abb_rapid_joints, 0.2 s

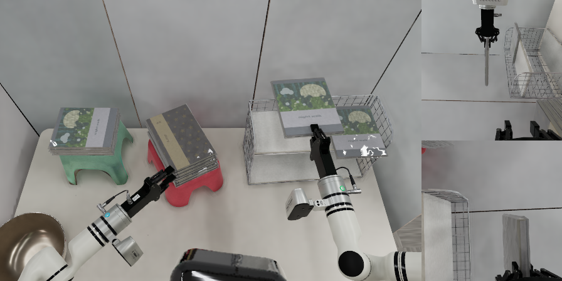R joints 29 66 -165 -114 122 -74 -140, 476 -258 354, 100 9 0, 0 0 100, 12. L joints -1 -84 133 92 -17 32 68, 387 102 290, 71 -71 0, 0 0 -100, 34. Camera -2 3 1048, 54 -1 -84, -1 -100 0
T_ROB_R: MoveAbsJ [29.0,66.1,-165.4,-113.5,122.2,-74.5,-140.5], vmax, fine, tool0;
T_ROB_R: g_MoveTo 12.0;
T_ROB_L: MoveAbsJ [-1.4,-84.3,132.5,92.2,-17.2,32.0,67.6], vmax, fine, tool0;
T_ROB_L: g_MoveTo 34.1;

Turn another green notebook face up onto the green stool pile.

T_ROB_R: MoveAbsJ [29.2,67.4,-165.2,-112.2,119.4,-72.5,-139.3], vmax, fine, tool0;
T_ROB_R: g_MoveTo 0.0;
T_ROB_L: g_MoveTo 35.4;
